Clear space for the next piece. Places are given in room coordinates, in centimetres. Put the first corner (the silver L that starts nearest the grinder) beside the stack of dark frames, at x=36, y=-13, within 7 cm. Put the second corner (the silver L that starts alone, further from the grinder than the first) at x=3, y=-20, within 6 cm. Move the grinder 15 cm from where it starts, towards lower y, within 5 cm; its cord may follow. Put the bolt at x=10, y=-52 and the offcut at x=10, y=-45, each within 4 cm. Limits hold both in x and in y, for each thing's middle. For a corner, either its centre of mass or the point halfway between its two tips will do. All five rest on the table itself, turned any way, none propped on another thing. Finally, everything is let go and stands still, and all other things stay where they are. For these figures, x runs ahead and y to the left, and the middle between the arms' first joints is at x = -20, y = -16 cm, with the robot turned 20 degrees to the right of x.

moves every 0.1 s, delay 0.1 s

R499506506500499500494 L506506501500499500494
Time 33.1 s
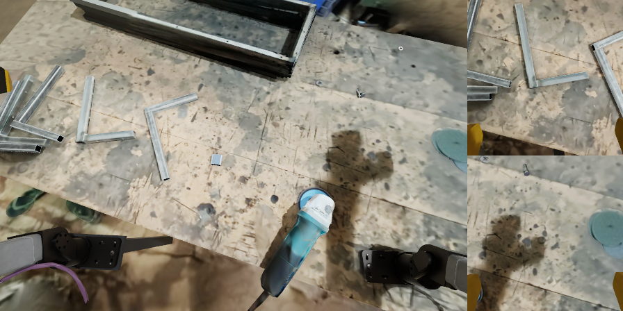C571 R612572294501589545600501496093 L390572308502589546600499496093

R497512513499498500494 L512511502499498500494
R495521523498497500484 L520520503498495500486
R493527532498496500487 L524523504500493500489
R494522529500497499494 L518516503502492501494
R495521530501498499484 L517514504503490501484
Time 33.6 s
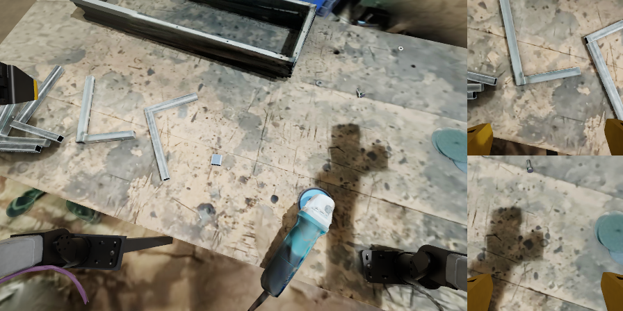C571 R610579300499591542600501500075 L398581308504592540600498496078

R495521532502498499484 L518514506504489501484
R494525536501498500491 L523520506503489501492
R493530538499497500489 L524523507502488501489
R493530539500497500489 L524522508503487501490
R493528539500497499494 L524524509502487500494
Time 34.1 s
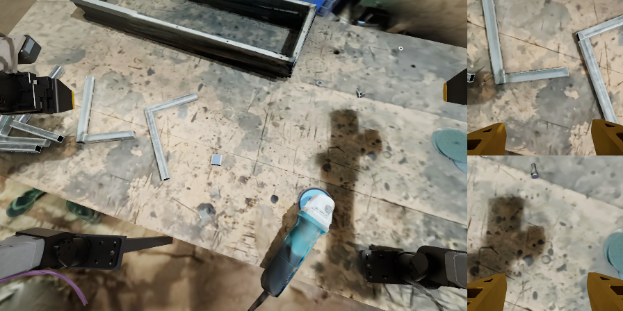C571 R607591313497592539600501506049 L410591309500592539600499503053

R492528538500497499500 L524527510501486500500
R492528538500497499500 L524530511500486501500
R492527538501497499500 L525530510500487501500
R492525539501497499500 L525530510501487501500
R492524541502496499500 L525530509501487501500
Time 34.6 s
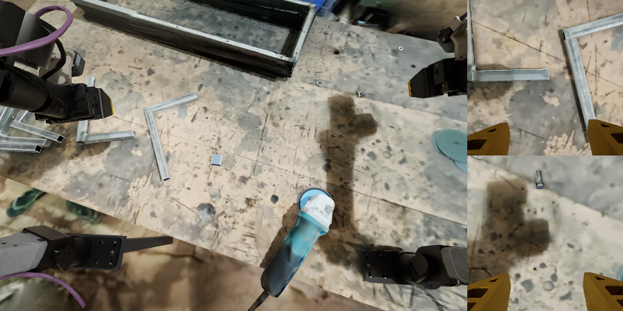C571 R605605325495594533599501511049 L422602311496593536599499513053

R492522542502496499500 L525530509501487501500
R492521542503495499500 L524531509500488501500
R492521541503495499500 L523533509500488501500
R491522538502494499500 L521533508500488502500
R493513529502495499500 L513524506501490502500
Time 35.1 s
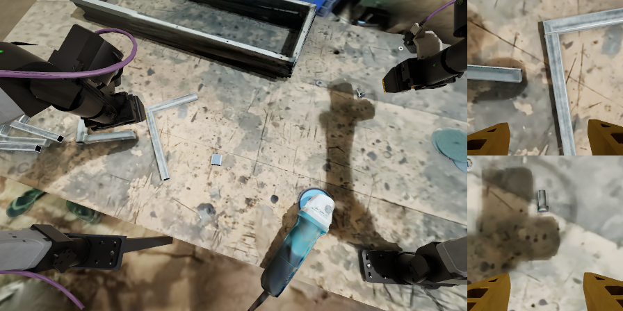C571 R603617337494595531599502514049 L433613313494594533598499522053

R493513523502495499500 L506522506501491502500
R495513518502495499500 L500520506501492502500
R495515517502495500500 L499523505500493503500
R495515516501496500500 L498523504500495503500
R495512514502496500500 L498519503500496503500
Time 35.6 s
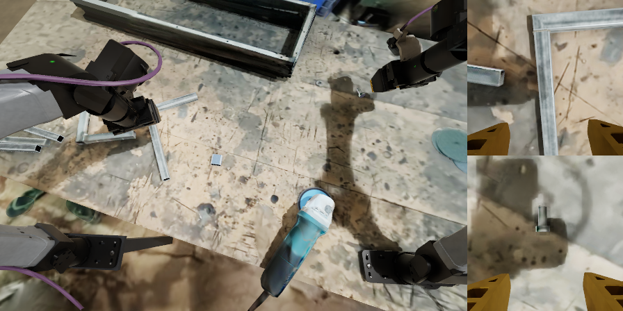C571 R602625343494595530599501517049 L437622316491595531595499530053

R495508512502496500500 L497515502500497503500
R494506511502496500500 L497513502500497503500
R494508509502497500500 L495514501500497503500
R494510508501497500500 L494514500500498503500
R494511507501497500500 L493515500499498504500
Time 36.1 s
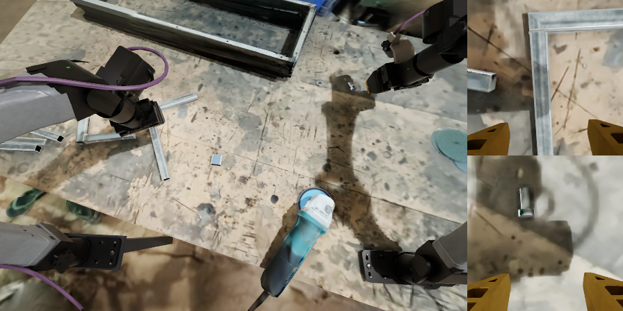C571 R602628345494595531598500518049 L438626317492595532595498532053

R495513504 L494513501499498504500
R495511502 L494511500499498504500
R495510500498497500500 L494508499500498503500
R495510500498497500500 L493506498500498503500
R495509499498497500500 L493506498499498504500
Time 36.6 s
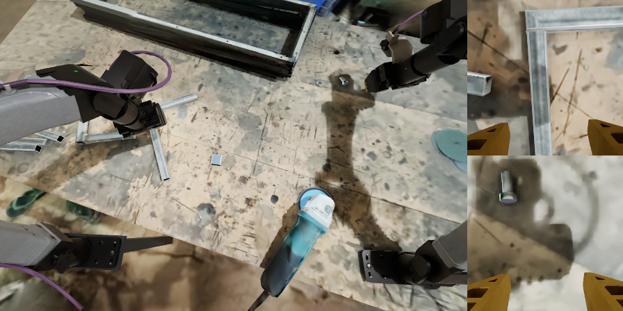C571 R602629347494594532598500519049 L438628317492595531595498532053

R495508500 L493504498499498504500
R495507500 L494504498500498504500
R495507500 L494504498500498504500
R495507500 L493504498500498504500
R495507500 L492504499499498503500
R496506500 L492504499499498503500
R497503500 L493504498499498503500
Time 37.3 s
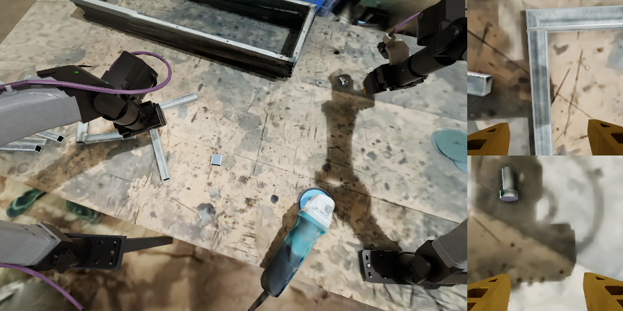C571 R601631346494595531598500520049 L438628317491595531595498532053

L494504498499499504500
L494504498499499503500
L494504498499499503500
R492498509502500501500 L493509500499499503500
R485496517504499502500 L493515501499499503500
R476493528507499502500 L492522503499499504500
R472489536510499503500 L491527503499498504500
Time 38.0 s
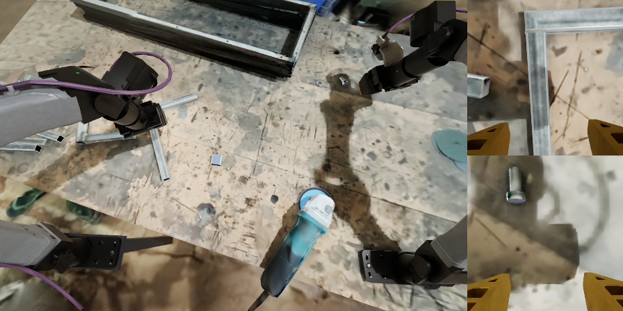C571 R597632349493595531597500524049 L438630318492594532595498532053

R478487531509501503500 L491522503499499504500
R483500528509502504500 L491520504500499503500
R489511523508503504500 L492518505
R491516521507503504500 L492518503500500503500
R493520515505503504500 L492518502499500504500
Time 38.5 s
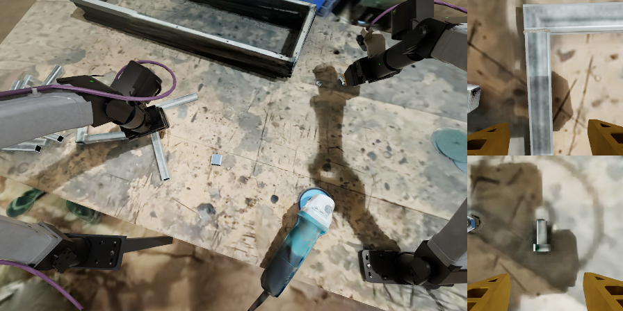C571 R590634359490591540596498527049 L437637319491594532594498534053

R494520509503503503500 L492515501499500504500
R497518506502503503500 L492514501499500504500
R498515505501503503500 L491512500499501504500
R498512504501503503500 L491511499499501504500
R498511503501503503500 L491511499499501504500
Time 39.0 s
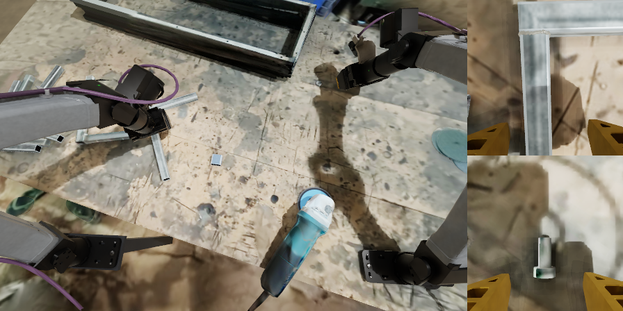C571 R589640361490590542596498527049 L437640320491594532594497534053

R498511502500503503500 L491511499498500504500
R498512502500503503500 L491512498498500504500
R498513501500503503500 L491512498498500504500
R498510501500503503500 L492510498498501504500
R498507500500503503500 L492509498498501504500
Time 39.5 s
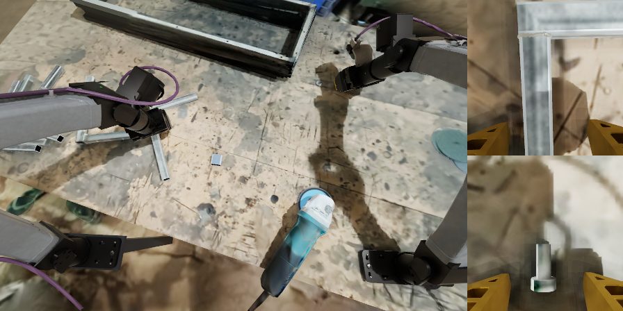C571 R589644362490590543596498527049 L437641321491594532594497534052

R499504501500503502500 L492508497498501504500
R499503500500503502500 L492508497498500504500
R498503499499503502500 L492508497498500504500
R499504499499503502500 L491508496498500504500
R499504499499503502500 L492507497498500504500
R500504499499503502500 L492507496498500504500
R499503499499503502500 L492507496498500504500
R500503499499503502500 L491507496498500504500
R500503499499503502500 L492507496498500504500
R499503499499503502500 L491507496498500504500
R500503499499503502500 L492507496498500504500
R500503499499503502500 L491507497498500504500
R500503499499503502500 L491507496498500504500
R500503499499503502500 L492507496498500504500
R500503499499503502500 L492507497498500504500
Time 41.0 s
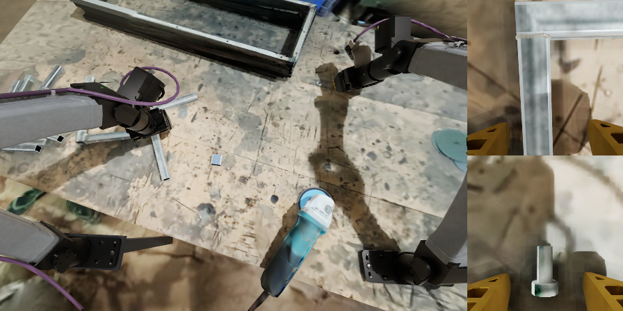C571 R589644362490590543596498526049 L437642321491594532594497534052

R499503499499503502500 L492507496498500504500
R500503499 L492507496498500504500
R500502500 L491507496498500504500
R500502499 L492507496498500504500
R499502499 L492507496498500504500
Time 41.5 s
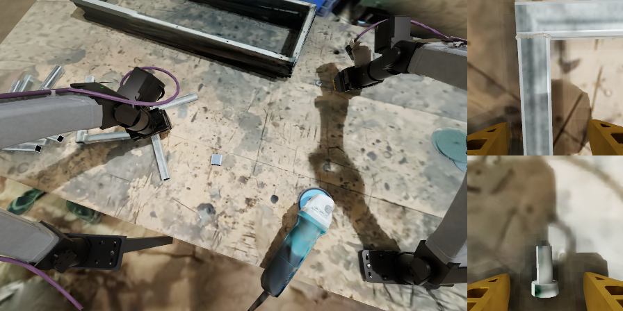C571 R589644362490590543597500524049 L437642321491594532594497534052

R499502500 L492507496498500504500
R499502499 L492507496498500504500
R499502500 L492507496498500504500
L492506497498500504500
R500502500 L493504498499500503500
R500502500 L495501499
L496500499
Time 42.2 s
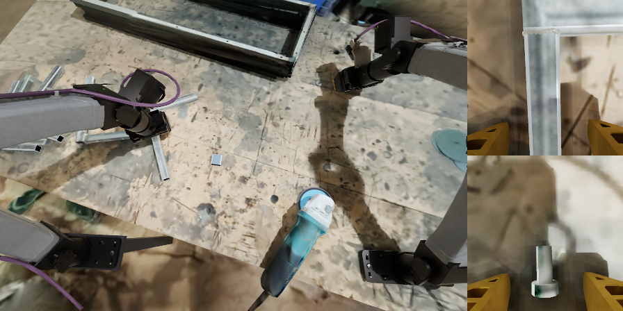C571 R589644362490590543597500524049 L436643320489594531594500534052

R500502500 L497500500
R500502499 L498500500
R500502499 L498500500
R500502499500500501460 L498500500500501501460
R500502499500500500460 L498500500500501501460
R500502499500500500472 L498500500500500501466
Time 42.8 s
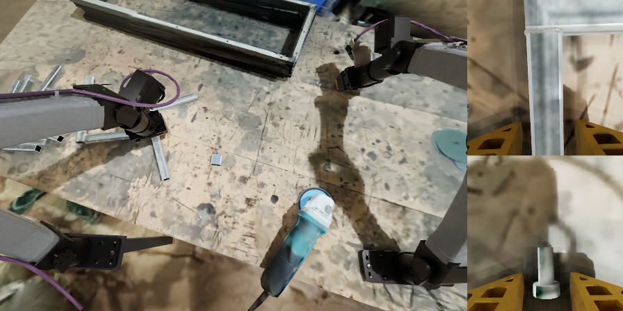C571 R588644362489589543597500524023 L436643320489594531594500534026

R501502499500500500485 L498500500500500501481
R501502499499500500485 L498499500500500501482
R501502498499500500485 L498499500500500501482
R501502498 L498500500
R501502498 L498500500
R501502498 L498499500
R501502498 L498500500
R501502498 L498499500
R501502498 L498499500
R501502498 L498499500
R501502498 L498500500
R501502498 L498499500
R501502498 L498500500
R501502498 L498500500
R501502498 L498499500
R500502498 L498500500
R500493498 L498490500
R500485498 L498481500
R499469497 L498464501
R498453495 L499446503
R490448487 L501438515502504500490
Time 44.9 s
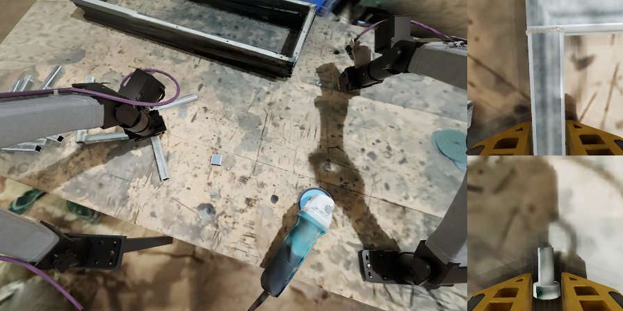C571 R588644361489590541597501524017 L435642320488595529594502533019

R482445480504500500490 L503436527504508498490
R476444475506500500490 L504439535505510497490
R473451471506500500490 L505455539504512497490
R475460471506501499490 L508471540501514498490
R477469470506502499490 L510486542499515498490
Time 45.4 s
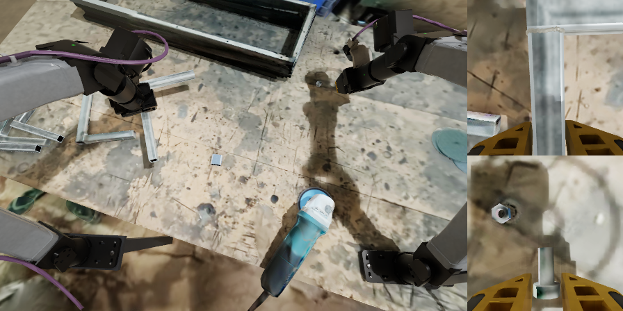C571 R580636351487592537596503526017 L434625331489594532596502526019

R486471483507503499490 L510492529499512498490
R485468488510503499490 L510489531500512496490
R483466489512504499490 L512484536501513496490
R479466481512503499490 L514482549503514495490
R482465491512503500490 L512483537504511495490
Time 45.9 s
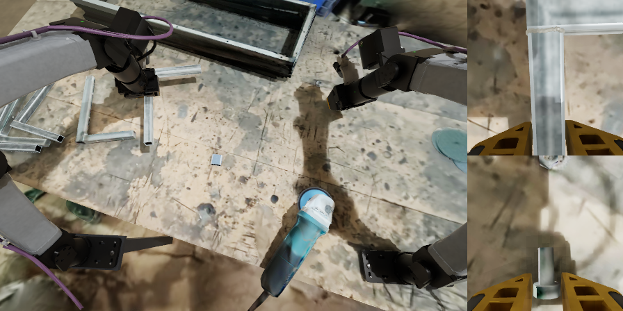C571 R572637337488594533596503526017 L435627345491595530599505513019

R484472493512503500490 L511494530502512495490
R485480492512504500490 L512504527501514495490
R484487486510504500490 L514510534502515495490
R485490494511503500490 L513513527503513494490
R491489507513503501490 L513509521505510494490
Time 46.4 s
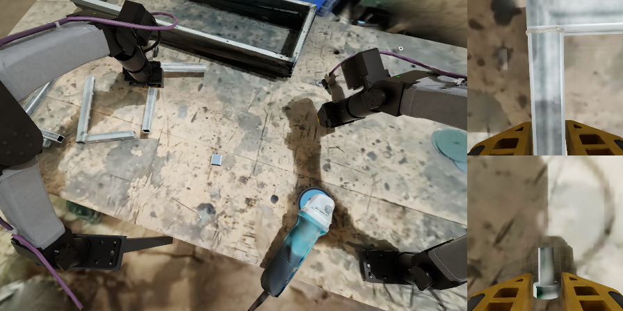C571 R563641324489594532596502528017 L435636355494596526600507499019

R498488515513504501490 L514502518507508493490
R499487517513504501490 L514501515508507493490
R499488517512503501490 L513504512506506493490
R499487515510502501490 L512500510505504494490
R499488514509502500490 L512498511505503494490
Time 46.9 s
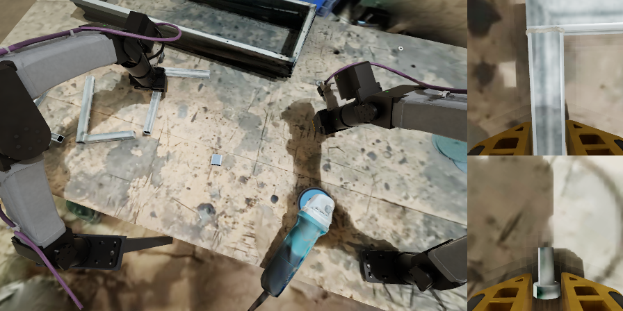C571 R563644325488592536597502526017 L436640357497596529600506493019

R499490513508502500490 L511500510504502494490
R500493511507502499490 L510502509504502494490
R500496510507502499490 L509504507503502495490
R500498510506502499490 L508506506502502495490
R501499508505502499490 L508505504502502496490
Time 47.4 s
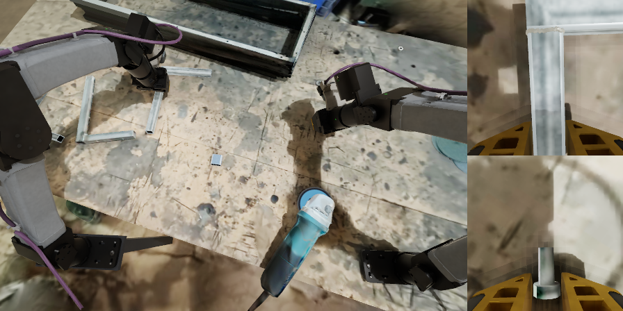C571 R562644327487591540597503526017 L437642359499595532600503491019

R501498507504502498490 L507504503501501496490
R502498505503502498490 L506503502500501497490
R502498504503502498490 L506502501
R503498503503502498490 L506502501
R503498503503502498490 L505502501
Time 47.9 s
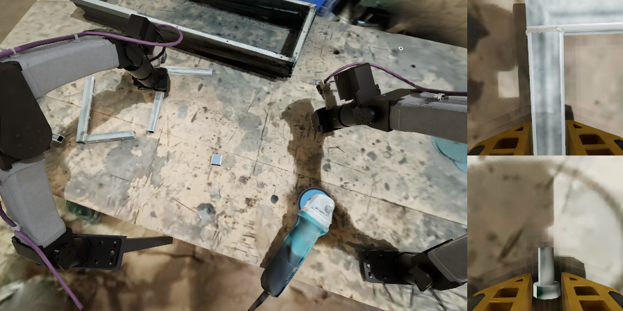C571 R562644328486590542597503525017 L437643359500595533600503491019

R503498502502502498490 L505502501
R503498502502502497490 L505502501
R503498501502501497490 L506502501
R503498501502501497490 L505502501
R503498501502501497490 L505501501
R503498501501502497490 L505501501
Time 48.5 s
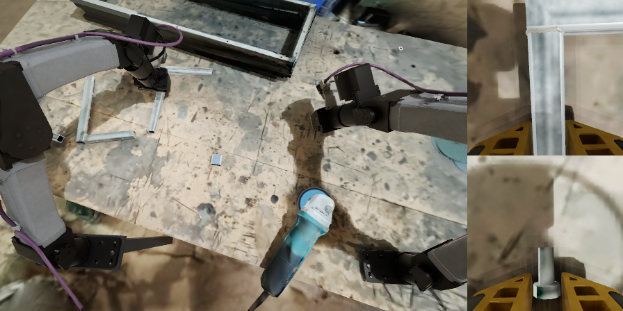C571 R562644328486590542597503525017 L438643359501594533600502491019

R503498501501502497490 L504501501
R503498501501501498490 L504501500
R503498501 L504500500
R503498501 L504500500
R503498501 L504500500
R503498501 L504500500
R503498501 L504500500
R503498501 L504500500
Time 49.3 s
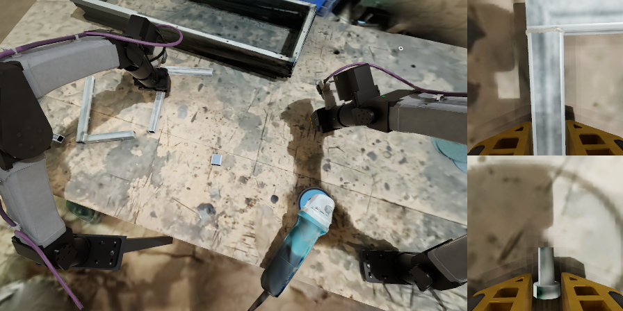C571 R562644328487590542597502525017 L438643359502594533600501491019

R502498501 L503500500
R501498501 L503499500
R500498500 L502499500
R500498500
R500498500
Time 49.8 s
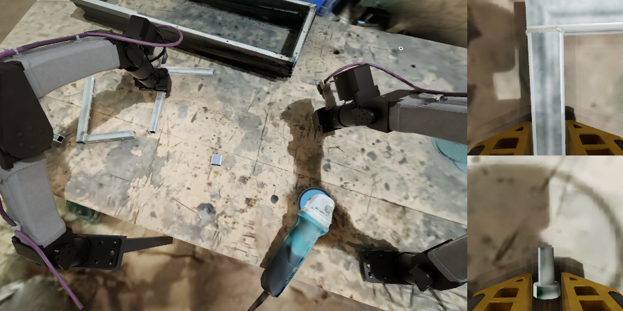C571 R563644328489590543597500525017 L438643360503595532600500491019

R500498500
R500498500
R500498500
R500498500
R500498500
R500498500
hold
R499498500500500500533 L500498501501500500534
R499498500500500500533 L500498501501500500534
R500498500501500500525 L500498501501500500526
R500498501 L500498501
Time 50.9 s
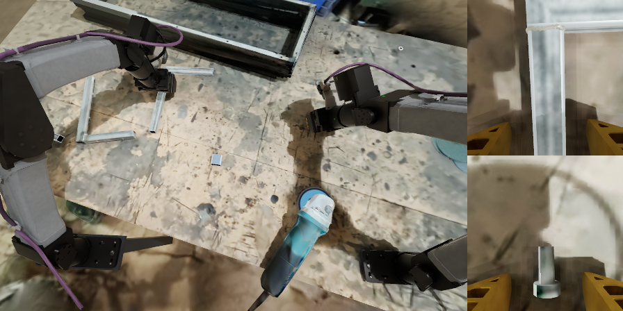C571 R563644328489590543597500525048 L438644359503595532600500491051

R499498501 L500498501
R499498501
R499498501
R499488501 L500490501
R499478501 L500482501
R499459501 L500467501
R498440502501499500500 L500454501
R485424502504490502505 L495441498501499500500
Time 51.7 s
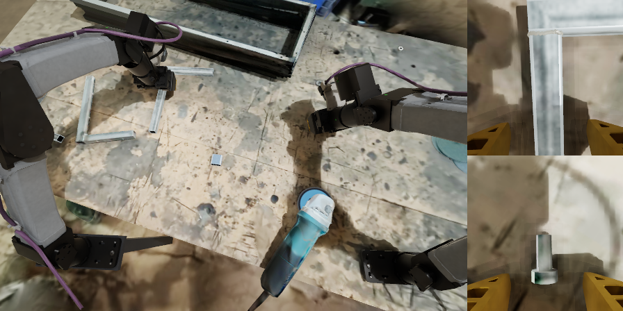C571 R563640326490591539597500524049 L439639360502595532600500491051

R474421497504482502505 L490432493501498500500
R463444485502478501507 L479440484501497500500
R455467477500476501500 L470449477501496500500
R453484473498476501500 L462461475501496500500
R466486482499483502500 L470477479500497500500
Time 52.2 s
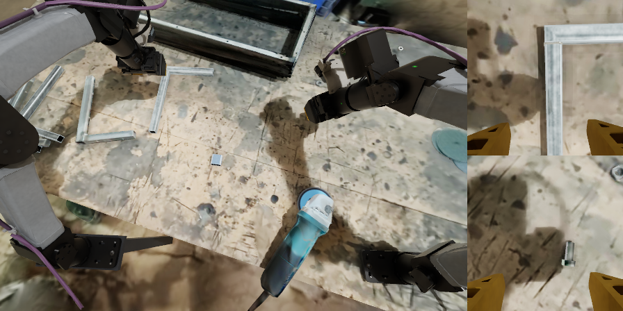C571 R553623324484590540591498541057 L435623358502594533600500493051

R466484487501484503500 L471489478499498500500
R461482489503483504500 L471494477500498500500
R452482486503480504500 L466492474
R460483490503484505500 L474485486505498498500
R461486490502484504505 L475482491507498497500
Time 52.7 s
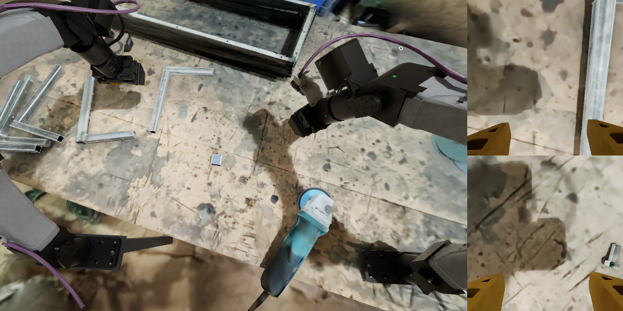C571 R539622316476591535580498560057 L419622348497596527600503498051

R460489489501483504505 L476484490507499497500
R453490487501481504500 L470489483505499497500
R459493488500484503500 L477488488505499498500
R460495487500484503500 L477487488506499498500
R460495487500483503500 L477488487506500497500
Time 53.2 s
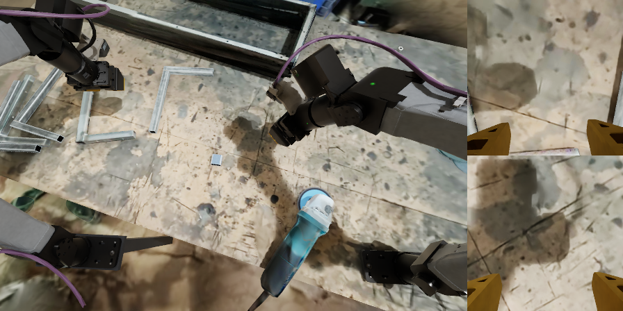C571 R527621311470590531569499572062 L408621343496596528600503502051

R452494484500480503500 L471490481505499497500
R460493487500483503500 L476489488506499498500
R461494486500483503500 L477489488506499498500
R460494485499483503500 L477490487506500498500
R453494482499481503500 L472491482505500498500
